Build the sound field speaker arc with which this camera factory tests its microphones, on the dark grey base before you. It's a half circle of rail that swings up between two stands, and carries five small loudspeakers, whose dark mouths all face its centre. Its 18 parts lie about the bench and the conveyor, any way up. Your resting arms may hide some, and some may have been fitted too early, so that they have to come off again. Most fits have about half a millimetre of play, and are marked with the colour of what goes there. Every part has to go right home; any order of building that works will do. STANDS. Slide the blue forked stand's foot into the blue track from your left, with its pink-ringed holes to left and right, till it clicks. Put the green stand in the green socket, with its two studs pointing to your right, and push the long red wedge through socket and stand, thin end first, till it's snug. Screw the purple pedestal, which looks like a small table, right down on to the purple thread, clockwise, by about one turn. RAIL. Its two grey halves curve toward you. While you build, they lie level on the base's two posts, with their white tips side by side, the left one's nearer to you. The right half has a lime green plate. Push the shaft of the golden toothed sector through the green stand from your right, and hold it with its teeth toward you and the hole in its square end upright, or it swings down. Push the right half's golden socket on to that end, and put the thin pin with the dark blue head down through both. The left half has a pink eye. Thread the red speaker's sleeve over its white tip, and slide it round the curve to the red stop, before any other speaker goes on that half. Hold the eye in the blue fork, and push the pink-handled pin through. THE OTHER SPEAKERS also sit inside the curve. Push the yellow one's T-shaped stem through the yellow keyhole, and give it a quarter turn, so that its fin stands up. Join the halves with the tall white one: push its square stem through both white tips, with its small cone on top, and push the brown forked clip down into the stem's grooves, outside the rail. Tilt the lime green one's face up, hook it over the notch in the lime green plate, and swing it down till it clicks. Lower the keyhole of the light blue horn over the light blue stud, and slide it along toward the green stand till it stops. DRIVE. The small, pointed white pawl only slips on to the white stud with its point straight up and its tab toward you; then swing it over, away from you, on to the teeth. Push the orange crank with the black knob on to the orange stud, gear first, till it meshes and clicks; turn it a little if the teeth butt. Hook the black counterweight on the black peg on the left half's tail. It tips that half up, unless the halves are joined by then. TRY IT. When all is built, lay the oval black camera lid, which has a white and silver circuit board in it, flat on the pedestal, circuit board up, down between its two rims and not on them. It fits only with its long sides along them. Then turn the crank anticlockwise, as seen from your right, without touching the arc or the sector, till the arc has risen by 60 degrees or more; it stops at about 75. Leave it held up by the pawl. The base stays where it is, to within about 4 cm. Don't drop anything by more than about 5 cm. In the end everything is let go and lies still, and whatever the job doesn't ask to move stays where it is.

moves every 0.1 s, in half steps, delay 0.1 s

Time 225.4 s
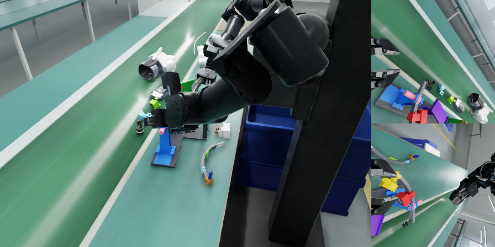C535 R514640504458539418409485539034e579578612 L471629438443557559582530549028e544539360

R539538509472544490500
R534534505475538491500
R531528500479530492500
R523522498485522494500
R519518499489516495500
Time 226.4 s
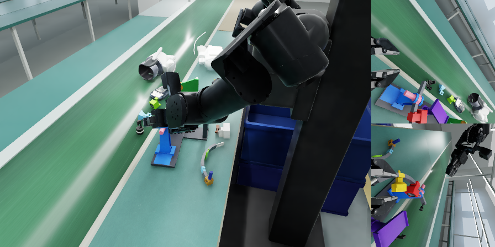C535 R522647506429523434433503574034e587589608 L471629438443557559582530549028e544539360

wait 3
R487508486498500501500
R472512474
R464512465497498503500
R463510467
R468508473
R471506476
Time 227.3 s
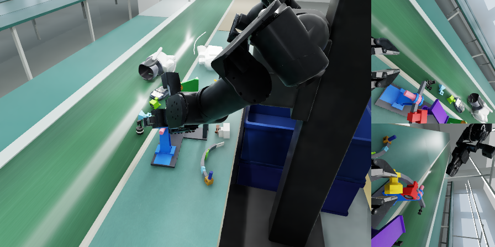C535 R516650500429521433432504573034e581595604 L471629438443557559582530549028e544539360

R478502483
R482500489
R488500492
R489500495
R492498498
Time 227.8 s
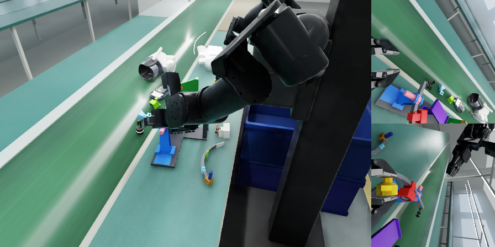C535 R512651496429521433432504573034e578597602 L471629438443557559582530549028e544539360

R494498500
R496498501
R496498501
R496498501
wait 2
R500500500499500502465
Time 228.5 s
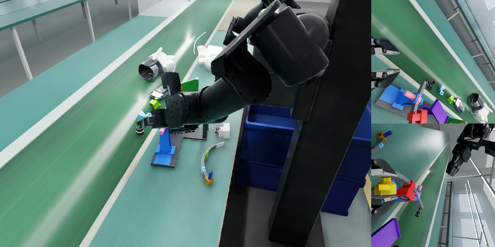C535 R511651496429521433432504573034e577597601 L471629438443557559582530549028e544539360

R500500500499500502465
R500500500498500499477
R502500501498500499491
R502500499500500500491
R502500499500500500491
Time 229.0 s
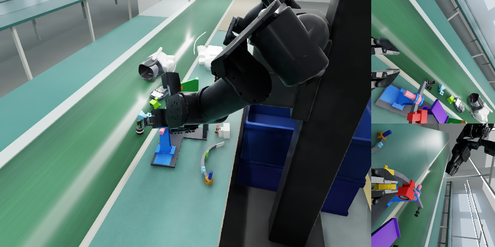C535 R511651496429520433432504573010e577597601 L471629438443557559582530549028e544539360

hold
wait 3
R497498497511500489491
R493496494523500477491
R491494493530498473491
R491494493530498473491
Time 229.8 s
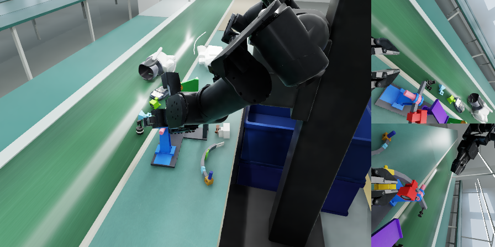C535 R510650495431534436433504574010e574594602 L471629438443557559582530549028e544539360

R491494493530498475491
R491494493530496475491
R490496491530496475491
R490498491530496475491
R488498490530496475491
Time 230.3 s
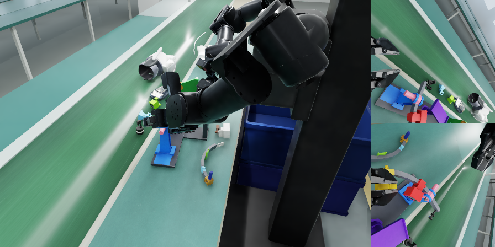C535 R509650494444565448433502574010e560588600 L471629438443557559582530549028e544539360

R488498490529496477491
R491500493518496486491
R491500493518496486491
R491502495525498478491
R491502493519496484491
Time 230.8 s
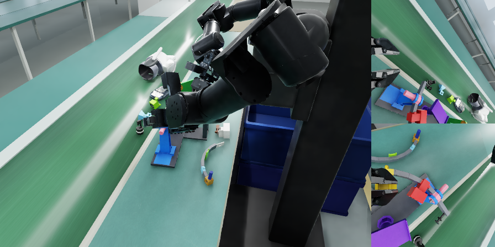C535 R507650492460583462432500573010e545584591 L471629438443557559582530549028e544539360

R495500496507496496491
hold
hold
hold
R497502503505496495491
R495502505507492491491
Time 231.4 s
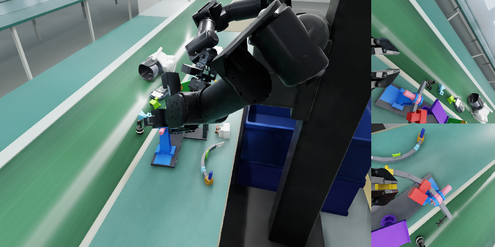C535 R506650491465587466430500572010e539581587 L471629438443557559582530549028e544539360

R495500505505494495491
R496500505
hold
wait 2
R496502505500496500491
R496500507500494500491
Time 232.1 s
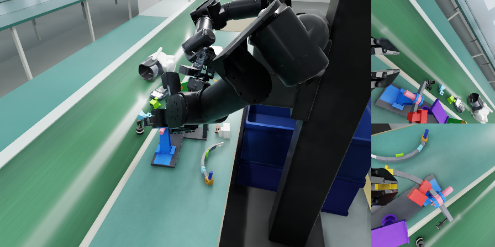C535 R506650491469589467428500569010e537579585 L471629438443557559582530549028e544539360

R498500508
R498502506
hold
hold
R499500502500500500520
R499500502500500500520
